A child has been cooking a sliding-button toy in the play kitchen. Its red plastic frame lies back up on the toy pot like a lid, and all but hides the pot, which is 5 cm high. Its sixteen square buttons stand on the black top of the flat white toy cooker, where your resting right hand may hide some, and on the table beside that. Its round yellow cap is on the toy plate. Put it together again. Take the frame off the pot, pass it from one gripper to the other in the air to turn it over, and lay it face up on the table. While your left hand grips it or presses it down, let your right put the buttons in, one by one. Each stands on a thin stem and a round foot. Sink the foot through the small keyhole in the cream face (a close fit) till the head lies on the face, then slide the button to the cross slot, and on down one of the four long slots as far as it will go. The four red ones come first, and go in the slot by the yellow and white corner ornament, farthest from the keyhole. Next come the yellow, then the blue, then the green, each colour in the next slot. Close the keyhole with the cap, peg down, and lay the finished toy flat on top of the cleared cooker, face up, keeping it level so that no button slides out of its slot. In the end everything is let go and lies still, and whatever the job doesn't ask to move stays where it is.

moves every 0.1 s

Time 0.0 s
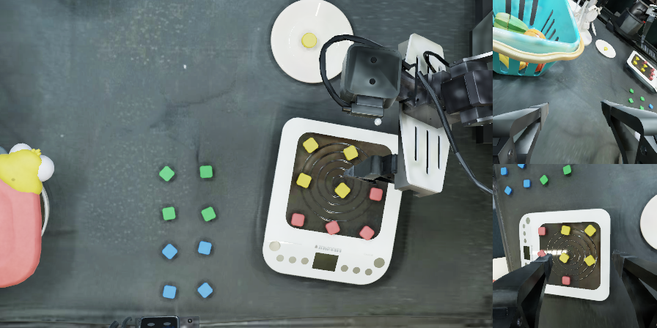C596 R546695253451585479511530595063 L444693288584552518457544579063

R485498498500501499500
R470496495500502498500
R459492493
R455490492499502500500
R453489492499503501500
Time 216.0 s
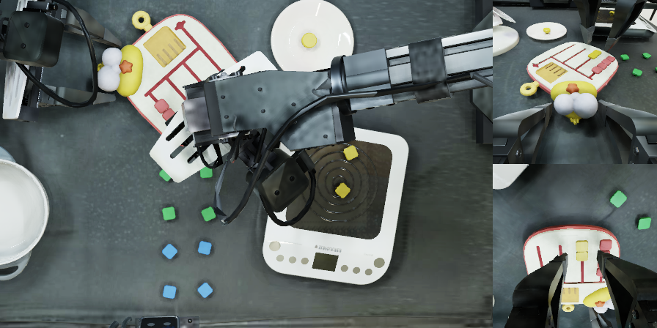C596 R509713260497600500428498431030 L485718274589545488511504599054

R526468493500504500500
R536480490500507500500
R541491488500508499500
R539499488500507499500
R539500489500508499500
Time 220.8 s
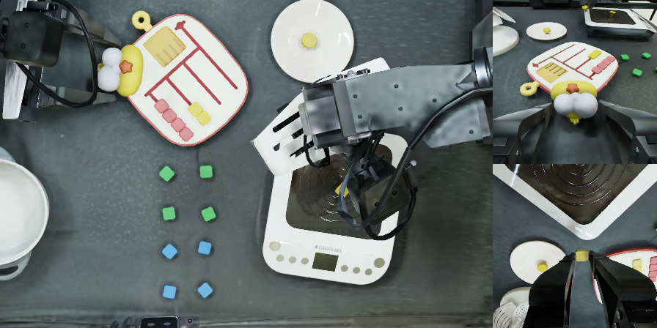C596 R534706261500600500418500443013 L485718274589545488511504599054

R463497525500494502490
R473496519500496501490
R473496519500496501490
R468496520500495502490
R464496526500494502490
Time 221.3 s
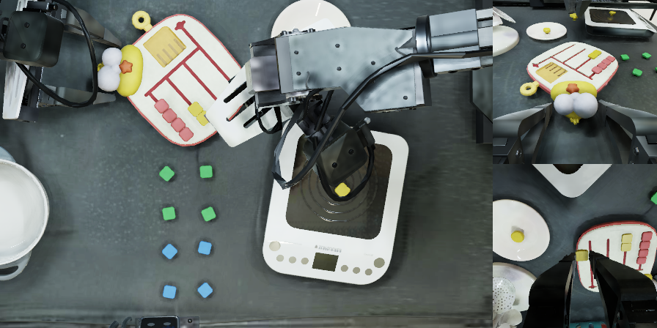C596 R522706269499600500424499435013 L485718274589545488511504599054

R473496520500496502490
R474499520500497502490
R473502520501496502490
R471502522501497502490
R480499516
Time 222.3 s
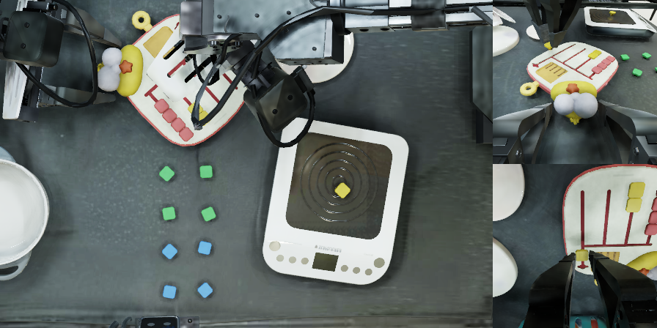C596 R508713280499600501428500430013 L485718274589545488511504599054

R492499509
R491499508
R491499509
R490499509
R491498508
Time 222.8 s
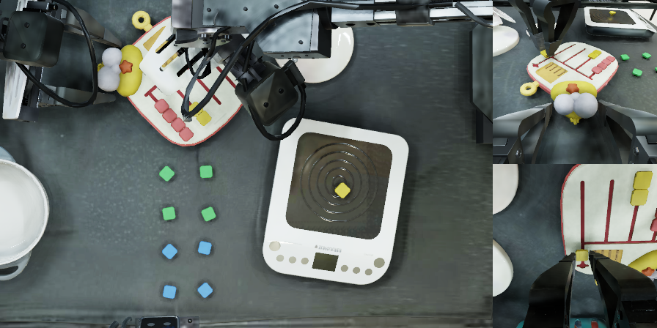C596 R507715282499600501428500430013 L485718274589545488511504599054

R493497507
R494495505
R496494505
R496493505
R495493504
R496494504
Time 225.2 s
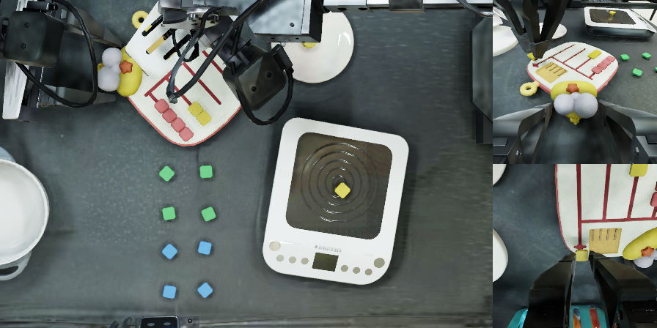C596 R502713285496600501428498431013 L485718274589545488511504599054

R502507499
R502505500
R501503500
R501502500
hold
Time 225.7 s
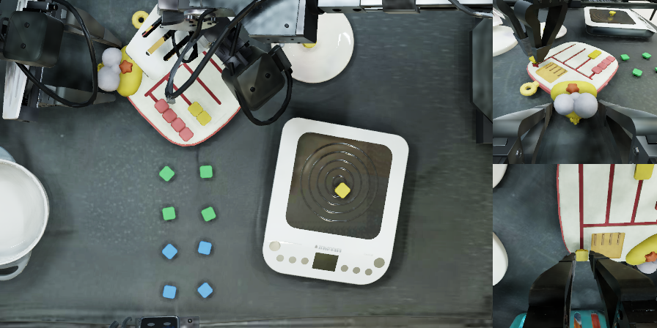C596 R503715285497600501428499431013 L485718274589545488511504599054

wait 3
R499501501
R499503500
R498504500
R498504500
R499505500
R499505500
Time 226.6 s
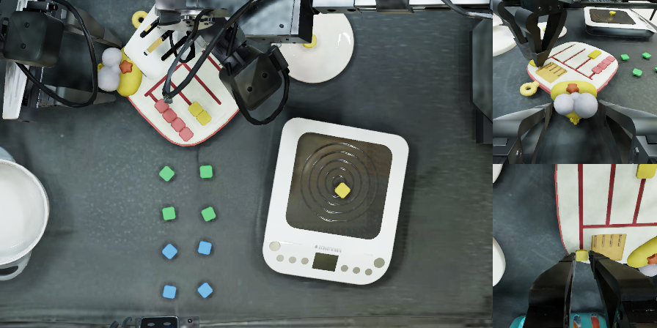C596 R502716285497600501428499431013 L485718274589545488511504599054

R500504500
R500503500
R501502500
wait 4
R501502500
R502502500
R502502500
hold
hold
R502500497499499500490
R503498495
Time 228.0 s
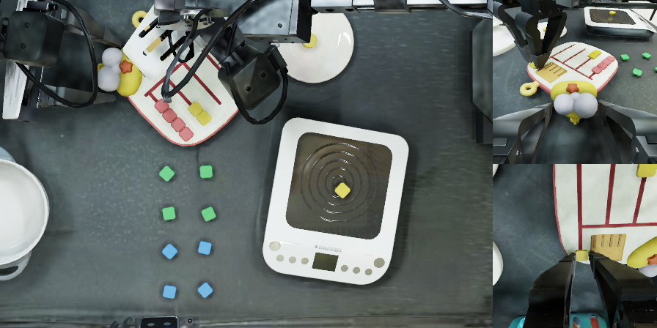C596 R502717285497600501428498430013 L485718274589545488511504599054

R503496493499498500490
R502495491
R504495491
R505495490
R506496489
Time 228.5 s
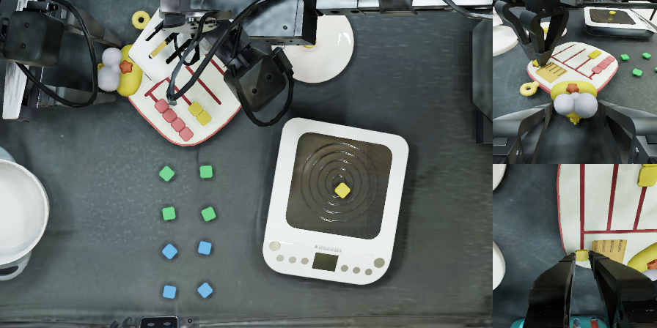C596 R504717284497600500429498430013 L485718274589545488511504599054

R506497489500500501490
R505497490
R505497491
R506498493
R507499492
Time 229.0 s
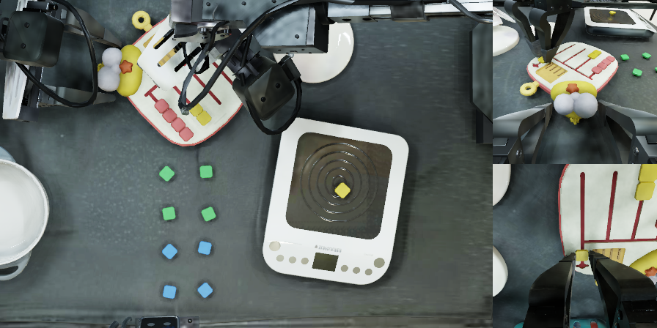C596 R505717282496600500429497430013 L485718274589545488511504599054

R507499492
R507500492
R505499493
R504499495
R503499495
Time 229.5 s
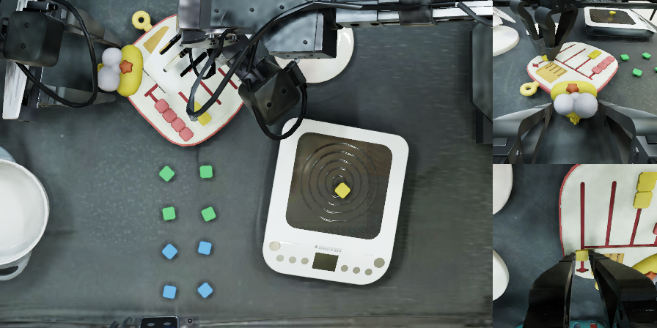C596 R507717281496600500429497430013 L485718274589545488511504599054

R503499495
R503499496
R503499496
R503499496
R502499498
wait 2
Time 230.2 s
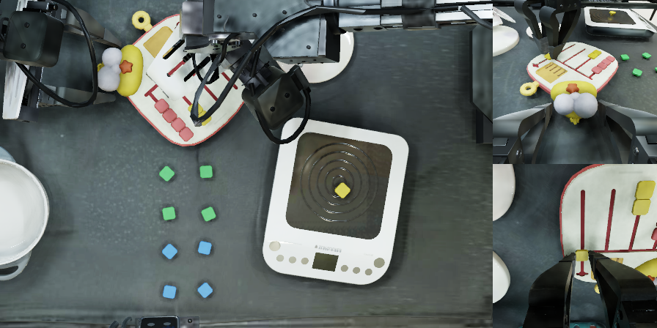C596 R508717280497600500429498430013 L485718274589545488511504599054

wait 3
R497497500
R495495499
R494494497500501501490
R492494499
R490494498
R490495497
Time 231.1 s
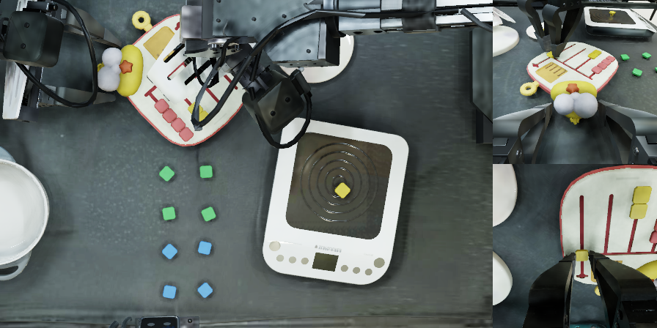C596 R508717279498600500428499431013 L485718274589545488512504599054

R490495495
R489495494500499503490
R489498494
R489501494500499501490
R489502494
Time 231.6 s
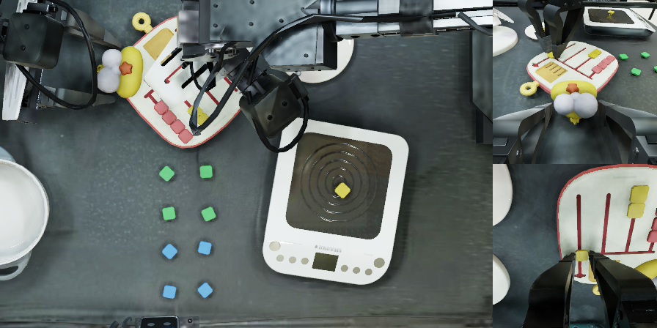C596 R507717278498600500428499431013 L485718274588545487512504599054

R488502494
R488501495
R488501496
R487500498
R488501497
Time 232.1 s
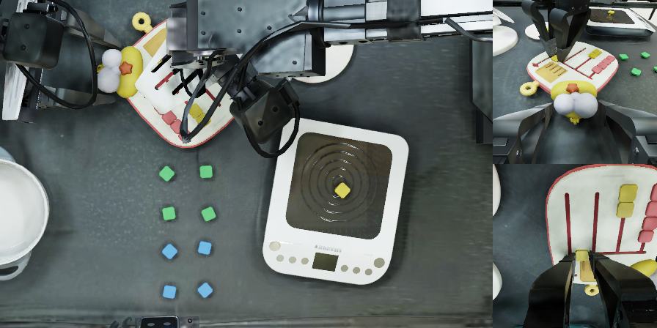C596 R505717277499600500428499430013 L485718274588545487512504599054

R488501495
R487500495
R486500495
R487500493
R488500493
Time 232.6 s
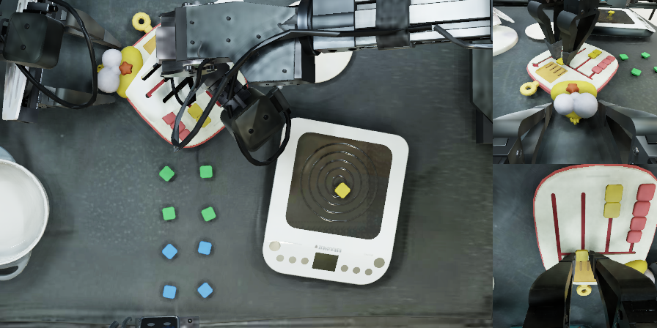C596 R503717275499600500428499430013 L485718274588545487512504599054

R489500492
R489500491
R490501491
R491500490
R490501491
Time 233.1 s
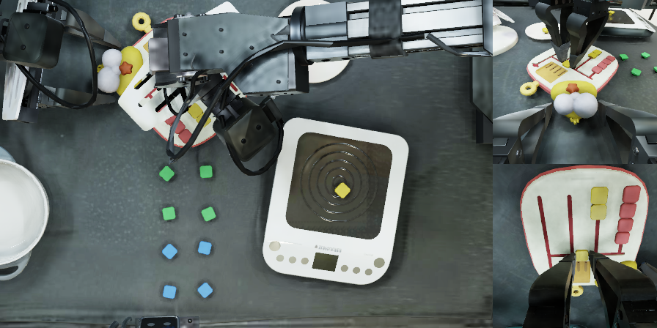C596 R501717272498600500428499431013 L485718274588545487512504599054

R489500489
R489500489
R489500490
R488501489
R489501489
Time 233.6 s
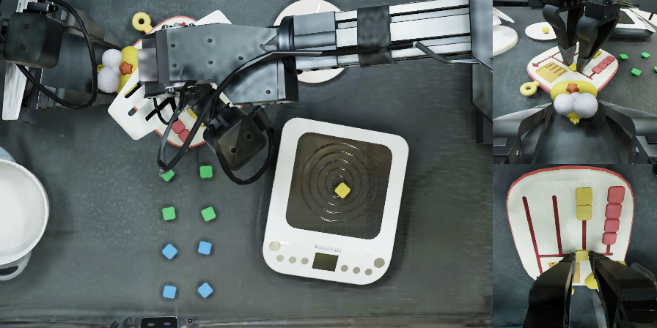C596 R499717270498600501428499431013 L485718274588545487512504599054

R491501490
R493502492
R496501492
R499499492
R501498491
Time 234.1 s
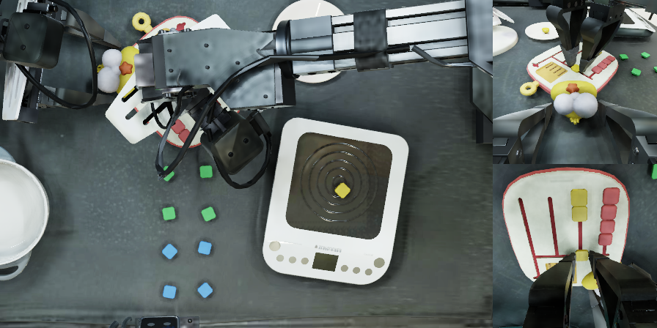C596 R498717269498600501428499431013 L485718274588545487512504599054

R502498491
R504498491
R505498492
R504498494
R503498494
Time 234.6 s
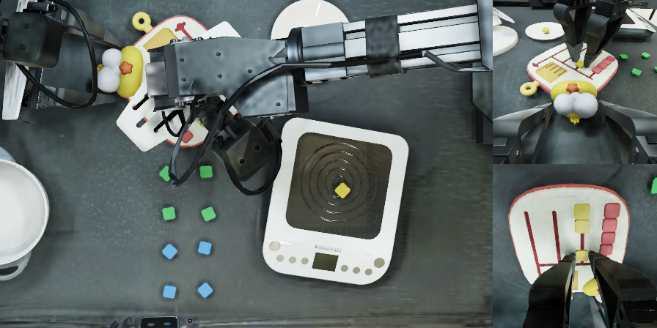C596 R501717267498600501428499430013 L485718274588545488512504599054

R503499494
R502499494
R502498494
R503498493
R502498494
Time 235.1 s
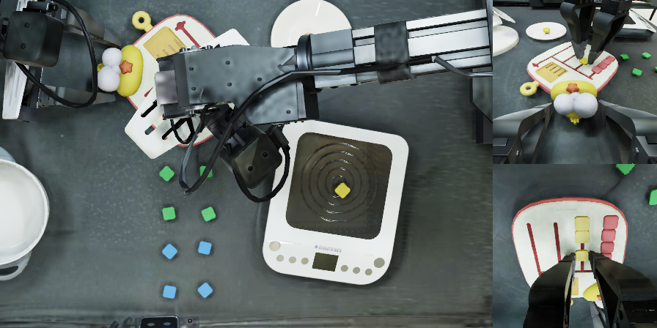C596 R503717266498600500428499430013 L485718274589545488512504599054

R503499494
R504499494
R503499494
R502499495
R501498496
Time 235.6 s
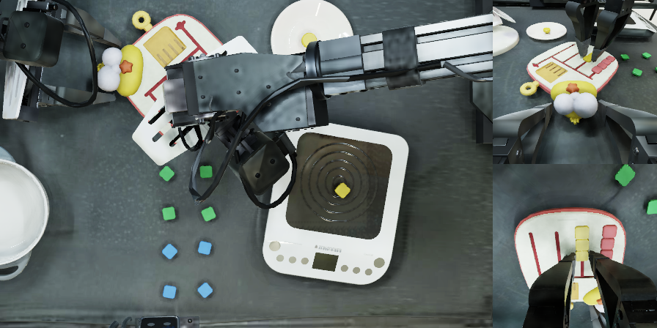C596 R505717264498600500428499430013 L485718274589545488512504599054

R501498496
R500498496
R500498496
R500498496
R501498496
R500498496
R501499496
R501499496
R500499497
R500498496
R501499496500499500514
R501500496500499500506
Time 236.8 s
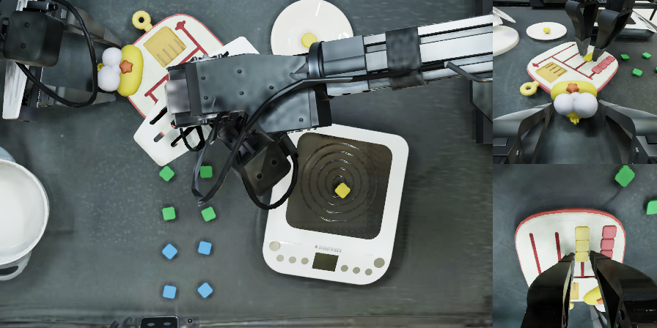C596 R505717263497600500429498430017 L485718274589545488512504599054

R501500497
R497498503
R496498505
R496499505
R497498504
R499485502500501501513
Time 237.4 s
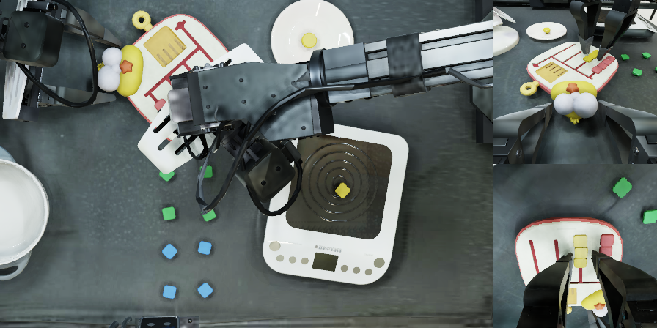C596 R506717262498600500429499429021 L485718274589545488512504599054

R502472500500501501513
R513469492500500501508
R523474485
R525484484
R530494480500497498500
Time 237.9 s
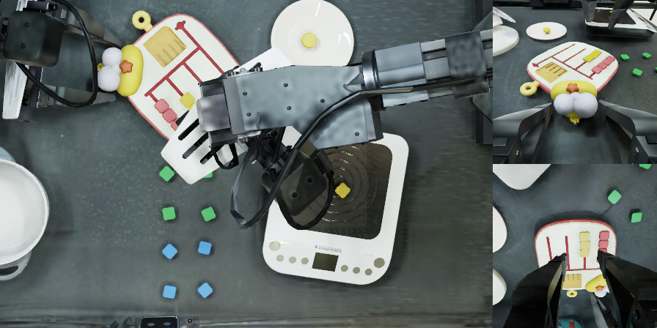C596 R512706259496600500428497430031 L485718274589545488512504599054

R534500479500497498500
R538502477500497498500
R539503476500497498500
R539504477500497498500
R539504477500497498500
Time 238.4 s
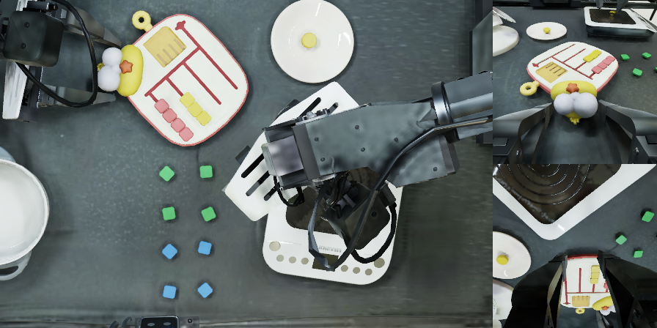C596 R528705251497600500430498428031 L485718274589545488512504599054

R539504477500497498500
R539505477500497498500
R536505480500497498500
R527505485500498498500
R522508488501498498500
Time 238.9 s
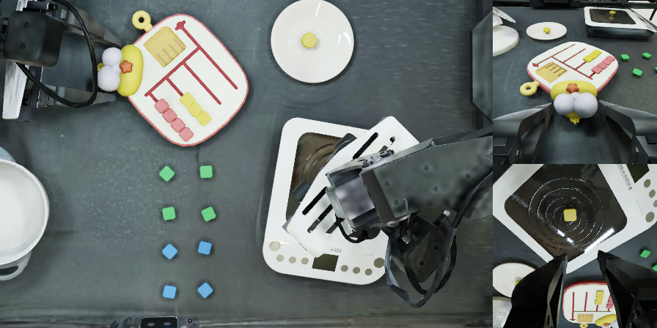C596 R541705243498600499432498426031 L485718274589545488512504599054

R520511490
R519512491501498498500
R516511492
R514511494
R511510494
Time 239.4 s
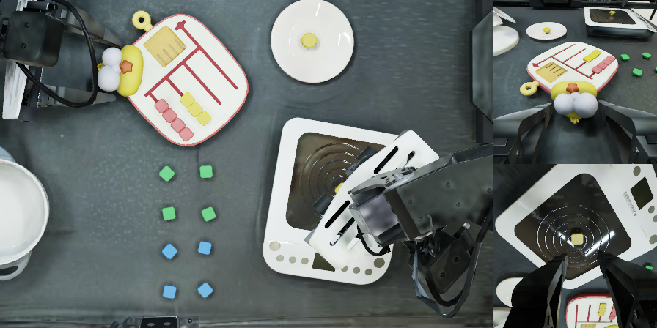C596 R547707239498600499433498426031 L485718274589545488512504599054

R508511496
R506512498
R505513499
R505515500501499497500
R505513500501499497500
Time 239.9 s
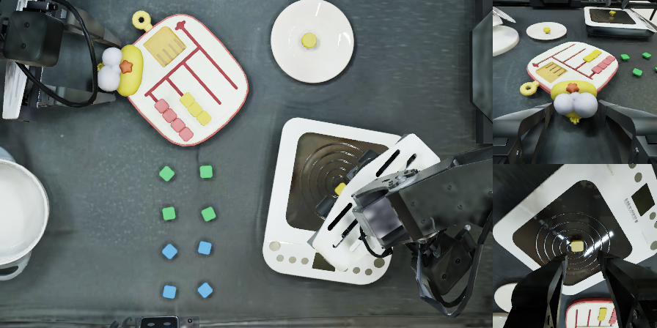C596 R547709239497600498433497426031 L485718274589545488512504599054

R505511500501499497500
R505509500501499497500
R505509500502499497500
R506509500502499497500
R505509500502499497500
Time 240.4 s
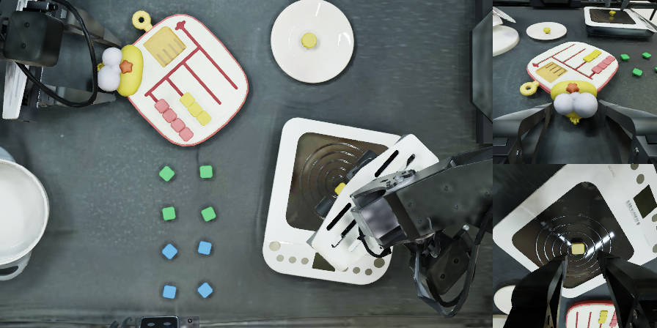C596 R548710239498600499433498426031 L485718274589545488512504599054

R504507500
R503504500
R502502500
hold
R500501500
hold
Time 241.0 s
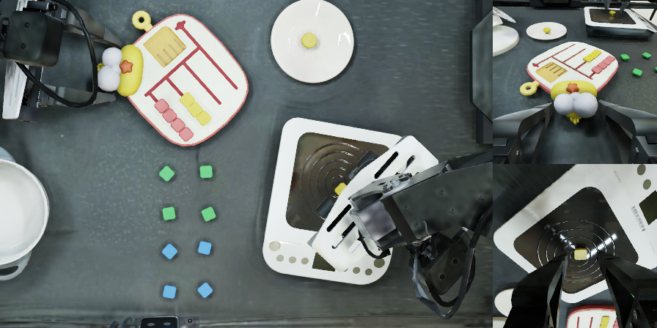C596 R549712239500600500434500425031 L485718274589545488512504599054

hold
hold
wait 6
R500500500500500500469
R501500500500500500469
R500500500500500500483
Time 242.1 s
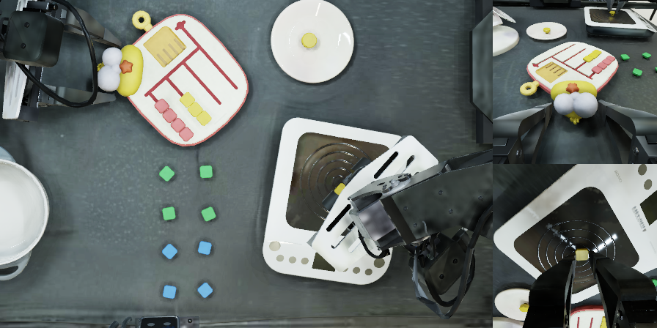C596 R549712239500600500434500425013 L485718274589545488512504599054

R500501500500500500488
R500500500499500500488
R500500500500500500488
R500495500
R500490500
R490481509
R479474517
R469478525499502503490
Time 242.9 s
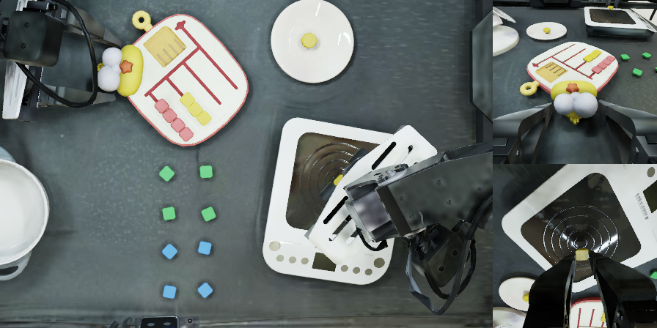C596 R547708242502600501434502425013 L485718274589545488512504599054

R465486529499503503490
R467492529499503503490
R467495529499503502490
R467497530500503502490
R467496529500503502490
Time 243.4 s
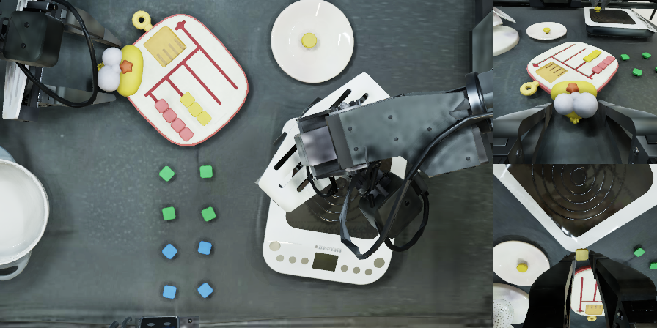C596 R534706255500600500432500427013 L485718274589545488511504599054

R467496530500502502490
R466496530
R467496530500502502490
R467495530500503503490
R467496531500503503490
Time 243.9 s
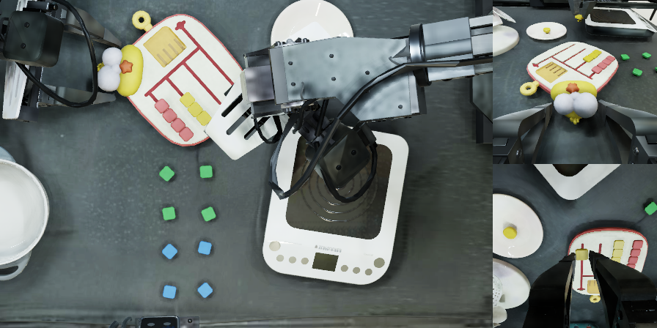C596 R521706267499600500430500429013 L485718274589545488512504599054

R467495531500502502490
R469500530
R473503527
R477504522500501502490
R484500514
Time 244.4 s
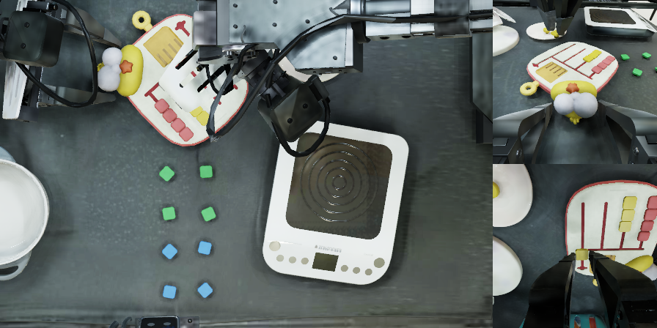C596 R511709277500600500429500430013 L485718274589545488511504599054

R487502510
R487503509
R488504510
R489502510
R491499508
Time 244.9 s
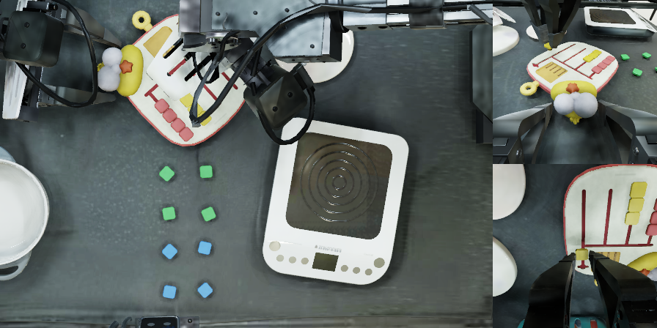C596 R508713280500600500429500430013 L485718274589545488511504599054

R491498507
R490498507
R490499509
R489499509
R491497507
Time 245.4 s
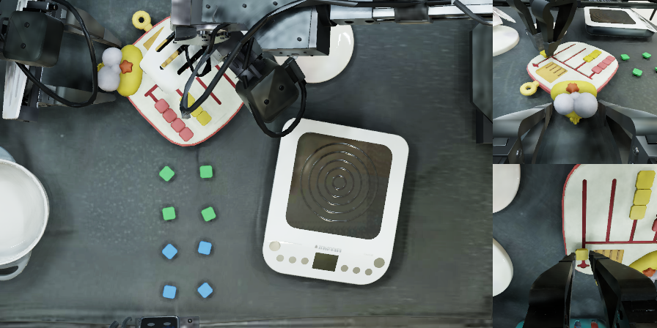C596 R507715282500600500429500430013 L485718274589545488511504599054

R492495505
R493493504500501503490
R494493504
R494493504
R495494504
R495494503
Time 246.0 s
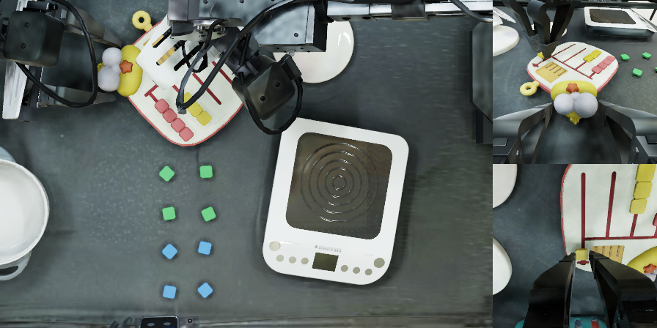C596 R506715283499600500428499430013 L485718274589545488511504599054

R496495502
R498496501
R499497500
R499497500
R499497500
R500498500
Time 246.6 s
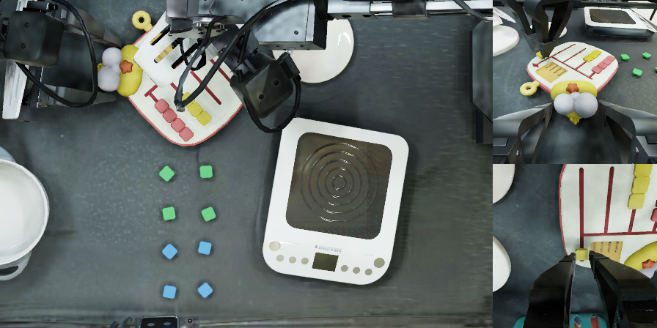C596 R505714283498600500428498430013 L485718274589545488511504599054

hold
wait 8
R498501502
R497502504
R495503506
R494504507
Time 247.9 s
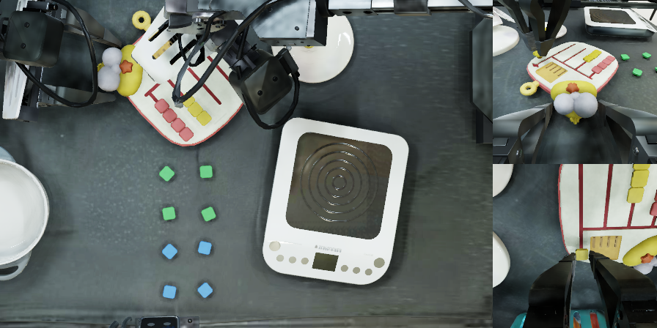C596 R504713284496600500428498430013 L485718274589545488511504599054

R496506505
R497506504
R498506503
R498505501
R500506500
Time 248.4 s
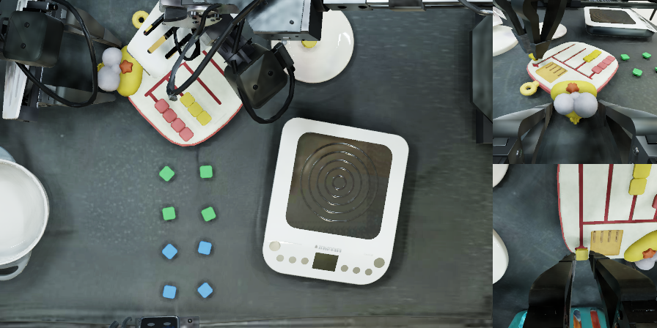C596 R503714285496600500428497430013 L485718274589545488511504599054

R500506501
R500504500
R500502500
hold
hold
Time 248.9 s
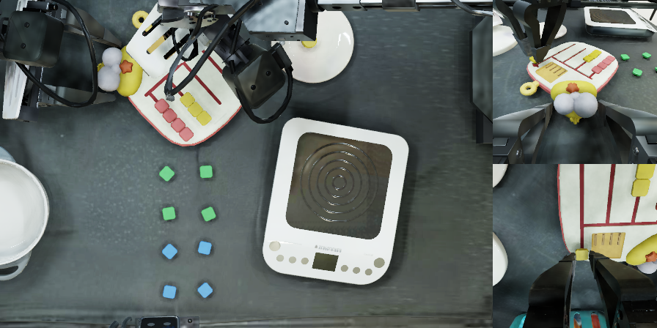C596 R503715285497600500428498430013 L485718274589545488511504599054

hold
R499502501
R498503501
R498504501
R498504501
R498505501
R500506500
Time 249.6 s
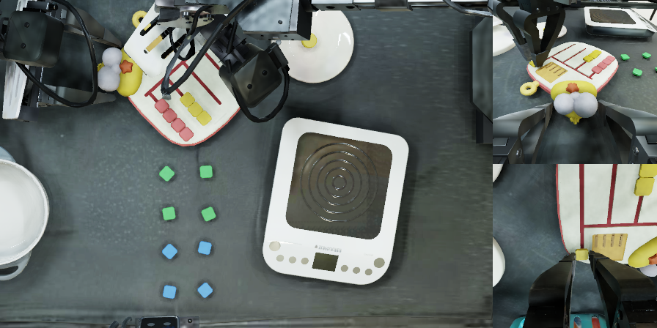C596 R502717286498600500428498430013 L485718274589545488511504599054

R500504500
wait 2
R501503499
R501502499
R501503500
R501502500
R501502500
R501502499
R501502499
R502500497
R502499495500499500490
R503497492
R504496490500498500490
R503496491
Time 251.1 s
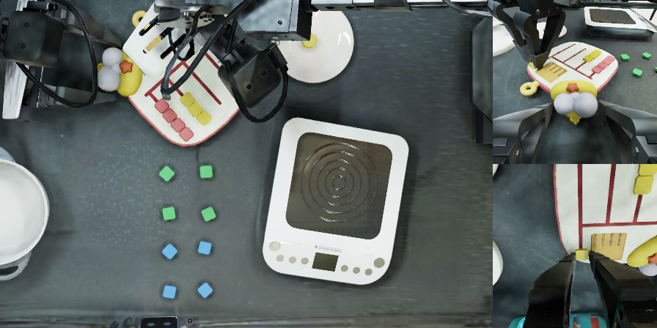C596 R502717285497600500428498430013 L485718274589545488511504599054

R505496490
R506496490
R507496490
R508498488500500500490
R508498489
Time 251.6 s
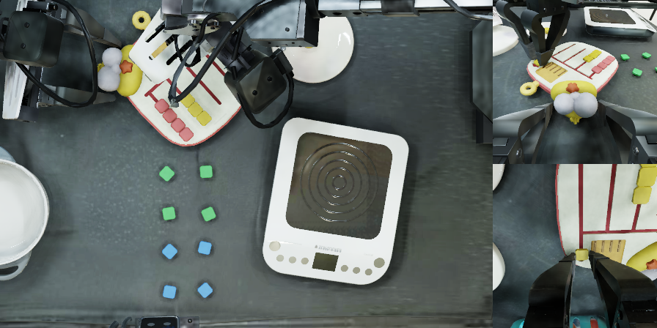C596 R503717284497600500428498430013 L485718274589545488512504599054

R508498490
R509499491
R510499490
R511500489
R509500490
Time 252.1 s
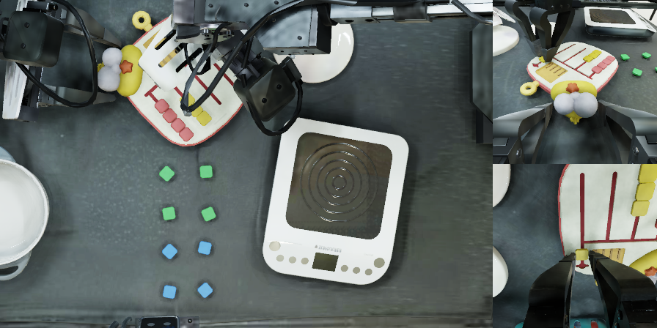C596 R506717282496600500428497430013 L485718274589545488512504599054

R508501491
R506500493
R505500493
R505500494
R505500493
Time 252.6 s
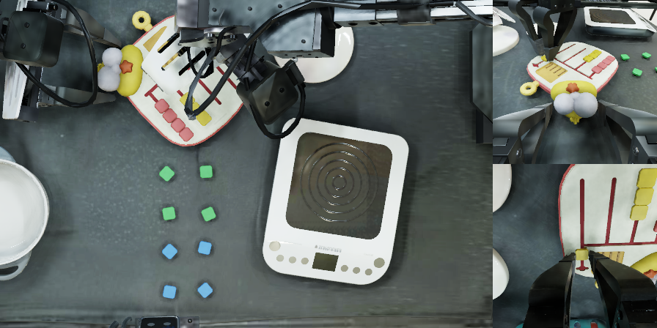C596 R506717281496600500428497430013 L485718274589545488512504599054

R504500494
R502499496
hold
hold
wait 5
R498498499
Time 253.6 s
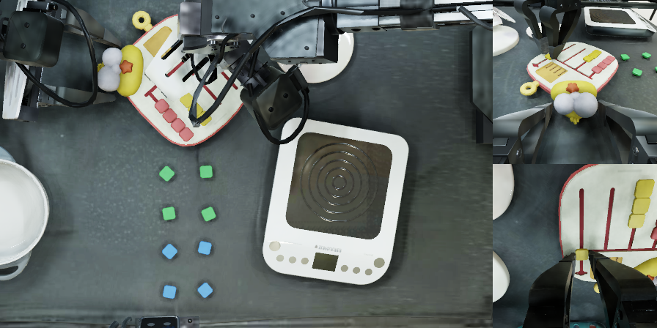C596 R507717280497600500429498430013 L485718274588545488512504599054

R496496498
R495495497500500501490
R493494498
R490493497500500503490
R490494496500501503490
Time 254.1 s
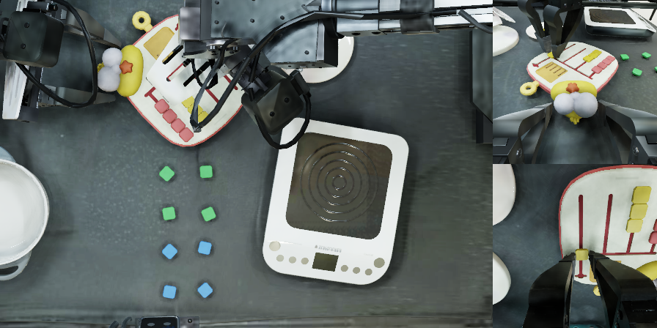C596 R508717279498600500429499430013 L485718274588545488512504599054

R490497494
R490500494500500501490
R490502495
R489502496 L500500502
R489500497
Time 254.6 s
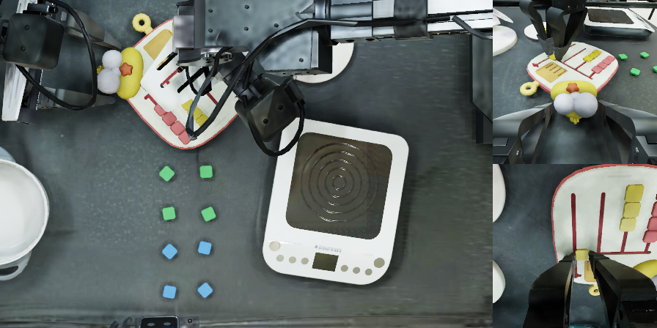C596 R506717277498600500428499430013 L485718274588545487512504599054

R488500498
R488500499
R488500498
R488500497
R487500497
